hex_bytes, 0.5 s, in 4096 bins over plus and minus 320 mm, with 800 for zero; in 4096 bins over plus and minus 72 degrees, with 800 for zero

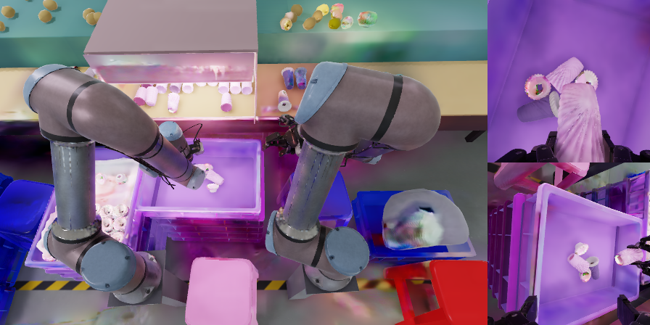R 95 937 614, -63 77 5, -77 -63 -4, 87. L -254 1046 585, 5 100 4, 26 2 -97, 49. Camera 937, -2 86 51, 100 2 0

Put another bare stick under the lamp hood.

7FF8017FE8008008000057FC8028058048057FBE4A
